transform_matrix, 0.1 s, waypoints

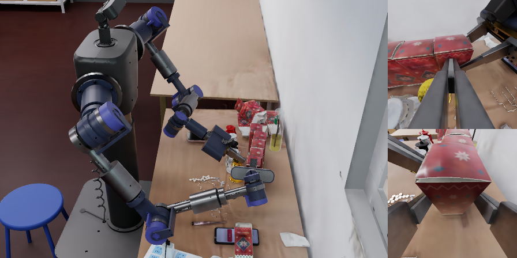R 536 -118 103, 5 81 -59, 100 -6 0, 59. L 490 -83 135, 85 -18 -50, -21 -98 0, 0. Camera 448 -1558 1290, -9 82 -56, 99 11 0
right matrix: 0.038 0.998 0.049 0.536 0.585 -0.062 0.809 -0.118 0.810 -0.002 -0.586 0.103; gripper: 0.059
left matrix: 0.491 -0.211 0.845 0.490 -0.107 -0.977 -0.182 -0.083 0.864 -0.001 -0.503 0.135; gripper: 0.000

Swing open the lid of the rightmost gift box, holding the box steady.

right matrix: 0.033 0.998 0.050 0.536 0.579 -0.060 0.813 -0.117 0.814 0.002 -0.580 0.103; gripper: 0.048
left matrix: 0.488 -0.217 0.845 0.494 -0.105 -0.976 -0.190 -0.084 0.866 0.004 -0.499 0.135
